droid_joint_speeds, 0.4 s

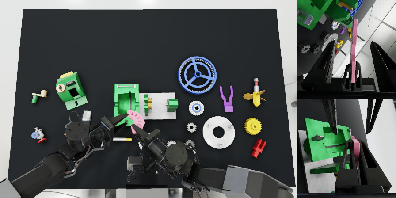R joints 64 97 -52 -47 -20 -76, 318 53 205, 64 71 -30, 57 -19 80, 6. L joints -40 77 -51 -14 -6 -88, 342 85 191, 51 -69 -52, 57 -18 80, 46. Camera 325 3 853, 14 0 -99, 0 -100 0

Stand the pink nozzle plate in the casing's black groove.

[0.00, 0.00, 0.00, -0.01, 0.00, 0.00, 1.00, -0.03, 0.04, -0.02, -0.05, 0.03, -0.01, 0.79]
